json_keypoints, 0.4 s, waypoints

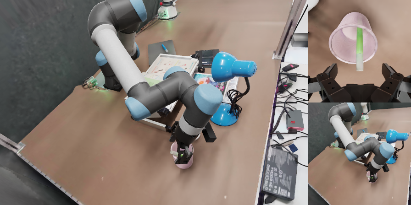R 615 -356 125, -34 -26 -90, 60 -80 0, 85. Camera 796 -599 729, -45 52 -72, 86 47 -20
{"arm": {"points": [655.9, -325.3, 233.8, 583.1, -314.4, 125.5, 646.5, -398.0, 125.3]}}

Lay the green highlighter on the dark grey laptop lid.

{"arm": {"points": [656.3, -325.5, 234.7, 595.6, -330.5, 126.3, 634.9, -382.3, 126.2]}}
